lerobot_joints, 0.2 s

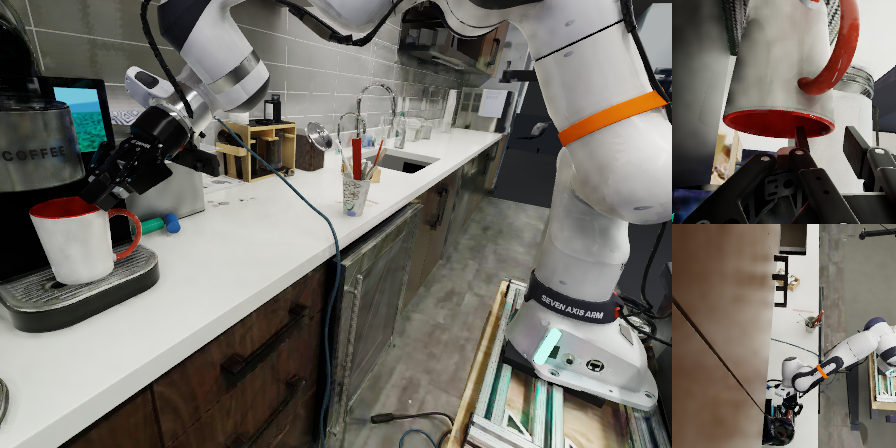R joints 15 30 10 -93 59 126 -114, 619 436 367, -7 80 -60, -99 -14 -8, 32. Camera 91 629 554, 47 -78 -40, -83 -55 9
{"j1.pos": 14.8, "j2.pos": 29.5, "j3.pos": 10.1, "j4.pos": -92.6, "j5.pos": 59.2, "j6.pos": 125.5, "j7.pos": -114.3, "grip.pos": 36}

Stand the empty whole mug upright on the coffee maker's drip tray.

{"j1.pos": 12.7, "j2.pos": 24.0, "j3.pos": 9.4, "j4.pos": -97.9, "j5.pos": 59.2, "j6.pos": 123.4, "j7.pos": -114.8, "grip.pos": 36}
